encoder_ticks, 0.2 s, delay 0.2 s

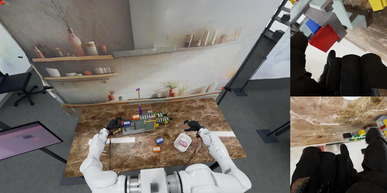R joints -98 -30 82 -85 -23 -24 -1, 463 -363 145, 15 80 -58, -98 18 0, 52, tips -8 -107 213, 5 -178 200, -24 -127 100, -12 -129 91, 9 -120 82. L joints 56 -54 -44 -40 4 -44 5, 564 243 116, 8 -96 -27, 100 9 -3, 56, tips -41 109 206, -25 174 202, -28 125 101, -16 122 93, 2 118 86. Camera -85 28 1237, 66 -3 -75, -7 -100 -2
932,1705,2978,1083,1781,1776,2040,52,-8,-107,213,5,-178,200,-24,-127,100,-12,-129,91,9,-120,82,2686,1428,1549,1597,2092,1544,2107,56,-41,109,206,-25,174,202,-28,125,101,-16,122,93,2,118,86

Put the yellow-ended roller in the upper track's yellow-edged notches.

932,1705,2978,1083,1781,1776,2040,54,-7,-107,213,5,-178,200,-24,-127,100,-12,-129,91,9,-120,82,2692,1482,1531,1551,2048,1551,2061,59,-41,109,206,-25,174,202,-28,125,101,-16,122,93,2,118,86
